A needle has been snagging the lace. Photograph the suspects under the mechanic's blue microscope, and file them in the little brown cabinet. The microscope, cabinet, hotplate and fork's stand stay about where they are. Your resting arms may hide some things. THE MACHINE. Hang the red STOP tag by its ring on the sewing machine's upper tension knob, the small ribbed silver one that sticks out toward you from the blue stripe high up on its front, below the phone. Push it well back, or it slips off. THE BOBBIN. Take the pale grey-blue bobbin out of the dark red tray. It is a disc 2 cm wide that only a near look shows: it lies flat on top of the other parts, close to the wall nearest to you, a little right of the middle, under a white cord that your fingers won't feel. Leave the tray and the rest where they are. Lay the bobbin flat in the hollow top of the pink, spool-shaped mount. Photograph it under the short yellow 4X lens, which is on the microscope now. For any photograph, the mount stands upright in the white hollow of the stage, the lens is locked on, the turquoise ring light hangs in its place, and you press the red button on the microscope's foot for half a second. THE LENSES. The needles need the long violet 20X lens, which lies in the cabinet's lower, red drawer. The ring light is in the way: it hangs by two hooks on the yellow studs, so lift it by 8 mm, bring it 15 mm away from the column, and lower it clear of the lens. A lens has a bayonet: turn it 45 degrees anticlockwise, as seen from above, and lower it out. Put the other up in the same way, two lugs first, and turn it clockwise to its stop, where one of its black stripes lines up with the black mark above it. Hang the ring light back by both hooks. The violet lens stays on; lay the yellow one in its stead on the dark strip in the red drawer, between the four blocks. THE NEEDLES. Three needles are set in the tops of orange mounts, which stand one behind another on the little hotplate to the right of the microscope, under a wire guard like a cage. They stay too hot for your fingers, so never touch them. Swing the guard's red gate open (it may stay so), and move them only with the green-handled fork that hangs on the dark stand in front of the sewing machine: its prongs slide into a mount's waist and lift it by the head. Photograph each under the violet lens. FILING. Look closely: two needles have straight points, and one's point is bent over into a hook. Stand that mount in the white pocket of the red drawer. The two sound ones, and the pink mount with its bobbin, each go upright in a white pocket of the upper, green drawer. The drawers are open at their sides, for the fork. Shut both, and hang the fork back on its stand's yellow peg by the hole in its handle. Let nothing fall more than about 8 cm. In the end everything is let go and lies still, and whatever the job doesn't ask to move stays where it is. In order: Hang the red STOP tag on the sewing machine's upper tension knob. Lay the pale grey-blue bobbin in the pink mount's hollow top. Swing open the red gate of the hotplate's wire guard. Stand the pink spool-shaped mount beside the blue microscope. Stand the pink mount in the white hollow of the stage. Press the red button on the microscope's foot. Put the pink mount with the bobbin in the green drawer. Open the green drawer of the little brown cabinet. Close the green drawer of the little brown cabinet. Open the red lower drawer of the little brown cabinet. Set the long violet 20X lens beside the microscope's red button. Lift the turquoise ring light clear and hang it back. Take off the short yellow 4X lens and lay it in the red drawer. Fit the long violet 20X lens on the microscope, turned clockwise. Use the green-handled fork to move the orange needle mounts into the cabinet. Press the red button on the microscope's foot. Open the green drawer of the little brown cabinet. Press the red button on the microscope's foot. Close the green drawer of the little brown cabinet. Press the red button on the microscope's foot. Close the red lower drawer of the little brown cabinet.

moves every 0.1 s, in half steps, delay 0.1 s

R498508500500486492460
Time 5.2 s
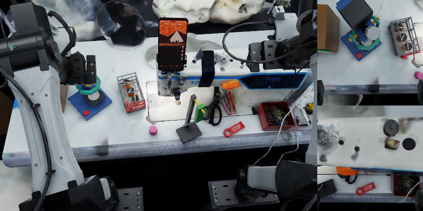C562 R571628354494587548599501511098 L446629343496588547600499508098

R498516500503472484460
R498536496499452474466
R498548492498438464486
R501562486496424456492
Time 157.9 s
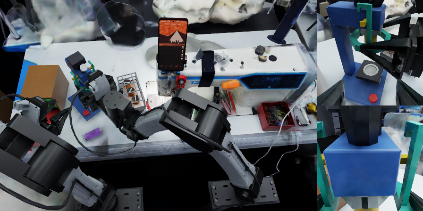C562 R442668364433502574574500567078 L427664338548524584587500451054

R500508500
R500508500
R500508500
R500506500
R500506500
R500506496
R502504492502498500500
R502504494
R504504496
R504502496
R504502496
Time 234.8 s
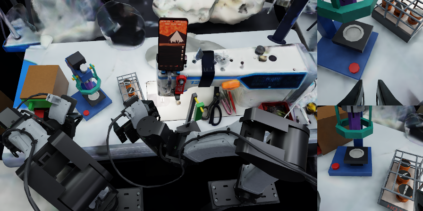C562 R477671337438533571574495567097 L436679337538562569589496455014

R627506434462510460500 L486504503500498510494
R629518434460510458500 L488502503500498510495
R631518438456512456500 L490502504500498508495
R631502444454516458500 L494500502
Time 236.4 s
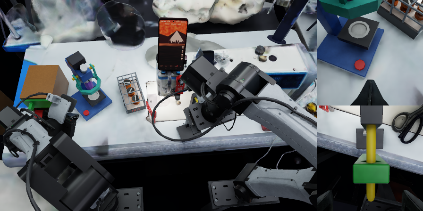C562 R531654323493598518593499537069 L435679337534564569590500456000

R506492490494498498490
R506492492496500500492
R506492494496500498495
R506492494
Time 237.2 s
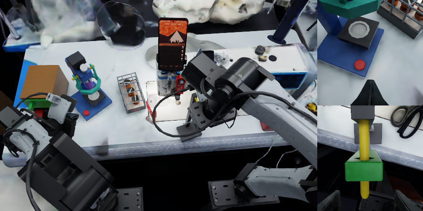C562 R532654322495599515593500537055 L435679337534564569590500456000

hold
hold
hold
R494504510498500502500
R487508519496498502500
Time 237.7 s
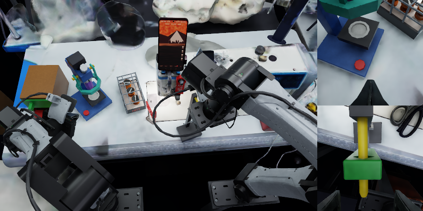C562 R533654322495599514593499537055 L435679337534564569590500456000

R485514525494498500500
R483516529492498500500
R483516529492498500500
R482514531492498500500
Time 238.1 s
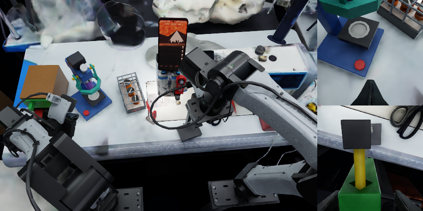C562 R532656326497600510593499536055 L435679337534564569590500456000

R485514529494498500500
R487512527494500500500
R491508518
R494504510
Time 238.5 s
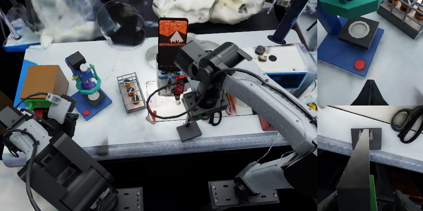C562 R530658330499600505593499535055 L435679337534564569590500456000

R494500504
R496500502
R496500502
hold
R498500500500500500474
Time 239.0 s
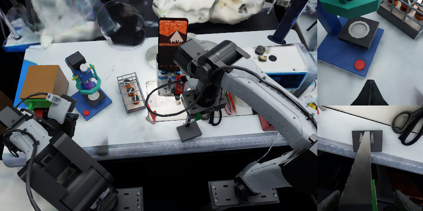C562 R529659331498600505593500536055 L435679337534564569590500456000

R500500500500500500474
R500500500500500500486
hold
hold
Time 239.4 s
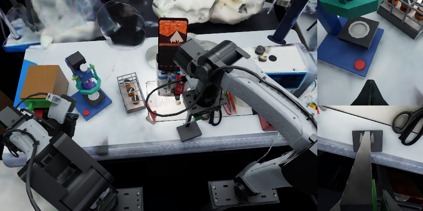C562 R529659331498600505593500536030 L435679337533564569590500456000

hold
R500500500500500500494
R500500500500500500494
hold
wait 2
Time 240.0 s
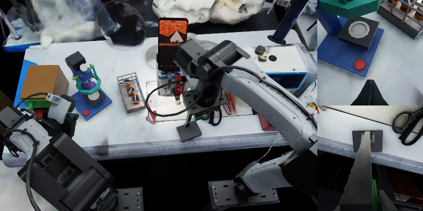C562 R529659331498600505593500536024 L435679337533564569590500456000

hold
R500500500500500500476
R500500500500500500476
R500500500500500500479
R500500500500500500479
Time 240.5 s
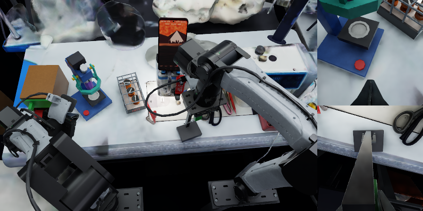C562 R529659331498600504593500536021 L435679337533564569590500456000

R500500500500500500479
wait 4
R500494498 L487512525506498504500
R500490496498502502490 L474524551510494510500
R500490496 L479542565508496508500
R500494496 L483554567504496504500
R502498498 L495562554498498498500
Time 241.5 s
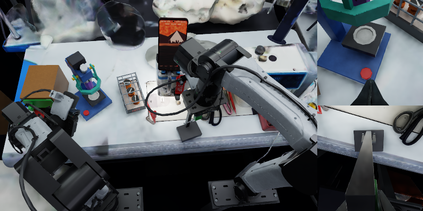C562 R529658331497600504593501536021 L434683343533563571590503456000

L504564540494498494500
L503546524494498496500
L495528514
L490512508
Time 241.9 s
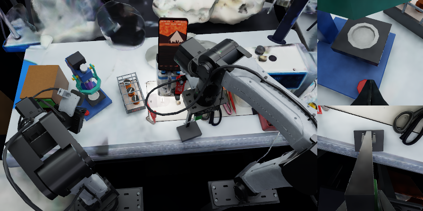C562 R529657331497600504593501535021 L436691349536563569589499455000

L492510504
L494512502
L494512502
L496512500
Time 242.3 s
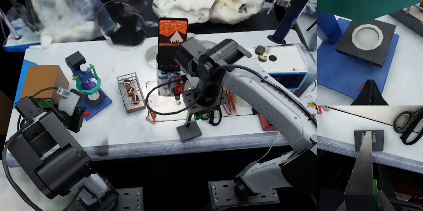C562 R529657331497600504594501535021 L435691350534563569590500455000

L498508500
hold
hold
hold
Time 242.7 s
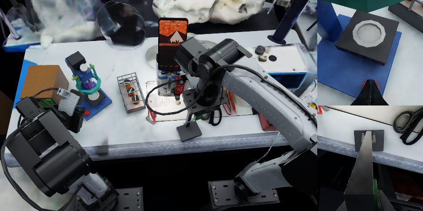C562 R529657331497600504594501535021 L435692350534564569590500456000

hold
R502498494
R503498488
R503498488
R500498490
R502498492
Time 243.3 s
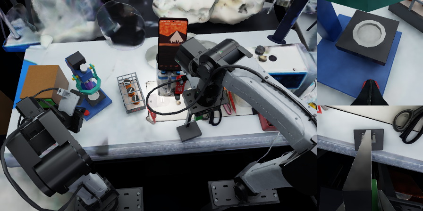C562 R529657331497600504594502535021 L435692350534564569590500456000

R502500492
R502500492
R502500492
R502500494
R502502494
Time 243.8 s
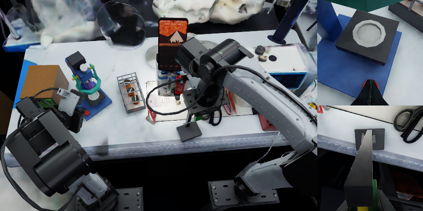C562 R529657330496600504594502534021 L435692350534564569590500456000

R502502494
R500502496
hold
hold
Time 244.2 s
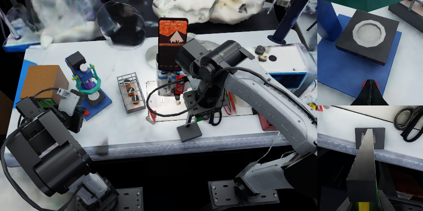C562 R529657329496600504594502535021 L435692350534564569590500456000

hold
R502500494
R507500488
R506500490
R504500494
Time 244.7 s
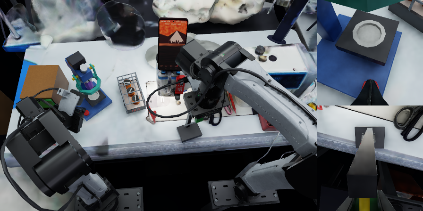C562 R530657328497600504594502535021 L435692350534564569590500456000

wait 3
R504500492498502498490
R507500486
R507500486
R504500490
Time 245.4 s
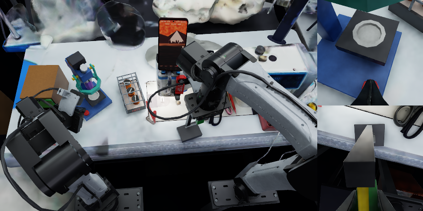C562 R530657327497600504594502534021 L435692350534564569590500456000

hold
hold
hold
hold
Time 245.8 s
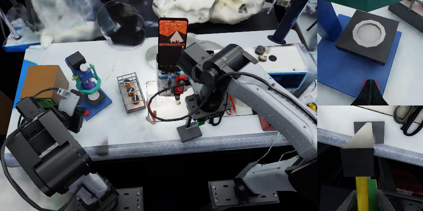C562 R531657326497600503594502534021 L435692350534564569590500456000

R504500490
R509500478
R509498480
R506498490
hold
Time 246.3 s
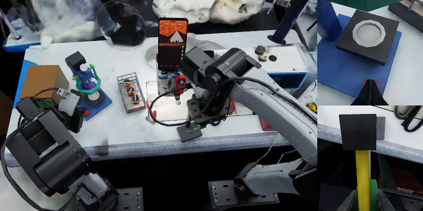C562 R532656323497600504594502534021 L435692350534564569590500456000

hold
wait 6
R506498494506504500490
R511494486512508501490
R496486464526504509490
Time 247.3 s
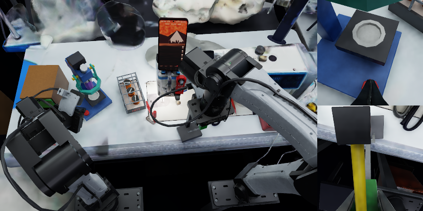C562 R533657322499600504594500533021 L435692350534564569590500456000

R475474447539498518490
R417470442556484535490
R370470452566476545490
R351474475579482562490
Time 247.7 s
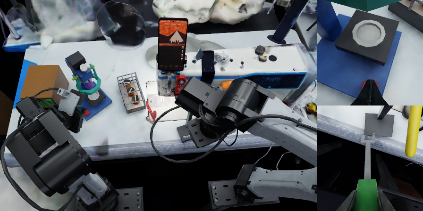C562 R527655311489597521589500545021 L435692350534564569590500456000

R352472497586494576490
R375484512588514588490
R385486521585530596490
R401516527576544590490
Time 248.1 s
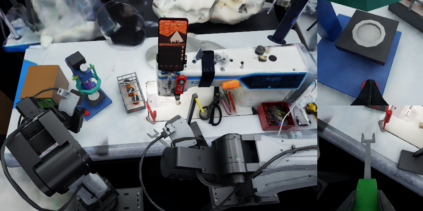C562 R508662303459572555580500559021 L435692350534564569590500456000

R410538530566554585490
R420552532553550571490
R425558526543542560490
R438544535534530548490
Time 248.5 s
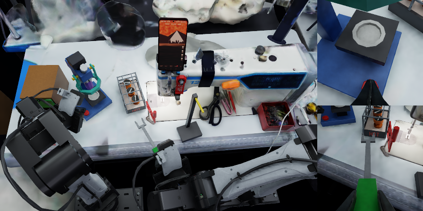C562 R500679306460546579588497547021 L435692350534564569590500456000

R450540542528522533490
R474524543519514521490
R488516543513512513490
R491494526507506512490
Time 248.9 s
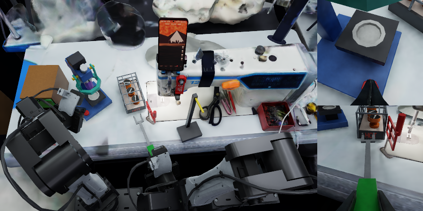C562 R496692312465533588593498538021 L435692350534564569590500456000

R491486516508504510490
R490482506506502510490
R494484506506504508490
R496486506506504506490
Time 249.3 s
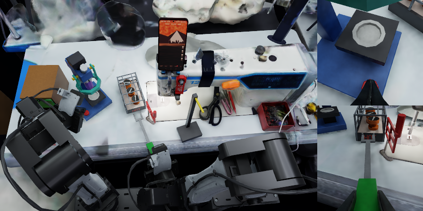C562 R496692313464532588593500538021 L435692350534564569590500456000

R498488506506504504490
R498490506504504504490
R500494504
R500496504
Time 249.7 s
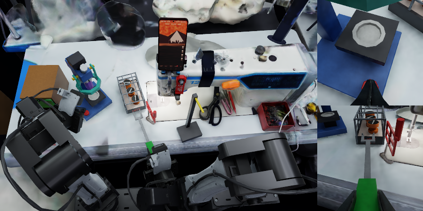C562 R495690313465530589593501537021 L435692350534564569590500456000

hold
hold
hold
hold
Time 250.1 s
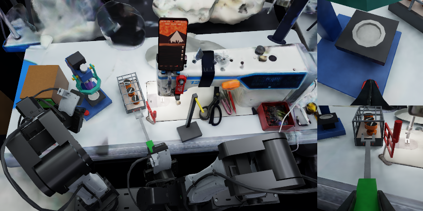C562 R496690314465529589593501536021 L435692350534564569590500456000

R490498506500498502490
R483496511498496506490
R485502519498496506490
R489508521498494504490
R499518522498496496490
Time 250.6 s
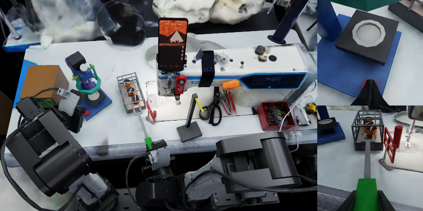C562 R494689317466527590594503534021 L435692350534564569590500456000

R505522520498496494490
R500514510496496496490
R498512502496494498490
R494508496496494500490
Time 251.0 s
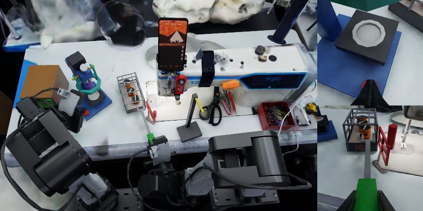C562 R496691321469527591594500533021 L435692350534564569590500456000

R494508496496494500490
R496508496496494500490
R498508496494494500490
R498508496496494500490
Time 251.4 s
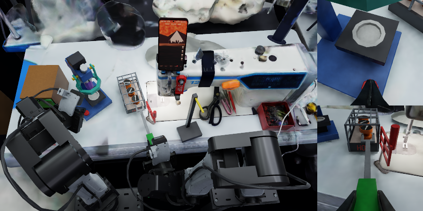C562 R495691320468528590594500534021 L435692350534564569590500456000

R500504496
hold
hold
hold
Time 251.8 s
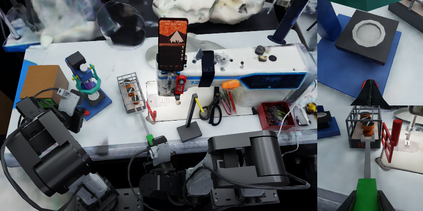C562 R495693320466529589593500536021 L435692350534564569590500456000

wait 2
R498496504
R496496508
R496496508
R498498506
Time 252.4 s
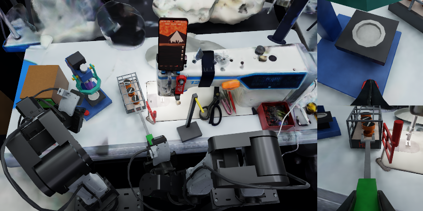C562 R495692320466529589593500536021 L435692350534564569590500456000

hold
hold
hold
hold
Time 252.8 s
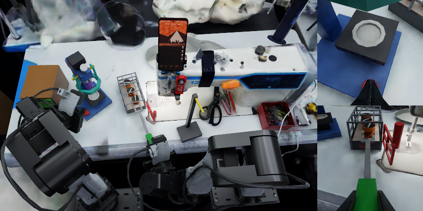C562 R495692321465529589593500536021 L435692350534564569590500456000

R500502506
R500502508
R500502506
R500504502
R500504500
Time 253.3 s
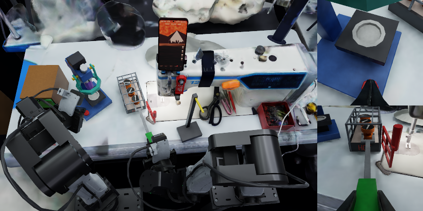C562 R495692322466529589593501536021 L435692350534564569590500456000

R500504500
R500506500
R502506500
R502504500
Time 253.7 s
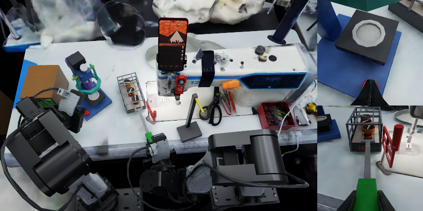C562 R495692322465529589593501536021 L435692350534564569590500456000

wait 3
R498502504
R498502508
R498502508
R496498504
